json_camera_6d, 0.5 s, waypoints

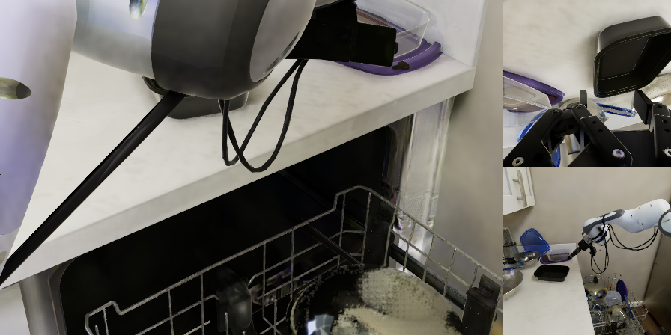R 24 -176 1026, -35 20 92, -94 -2 -35, 56. Camera 568, 0 -82 -57
{"arm": {"position": [0.024, -0.176, 1.026], "rotation": [0.051, 0.980, -0.192, -0.936, -0.020, -0.351], "gripper": 0.056}}

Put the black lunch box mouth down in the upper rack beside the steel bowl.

{"arm": {"position": [-0.005, -0.139, 1.114], "rotation": [0.072, 0.978, -0.193, -0.931, -0.003, -0.365], "gripper": 0.057}}
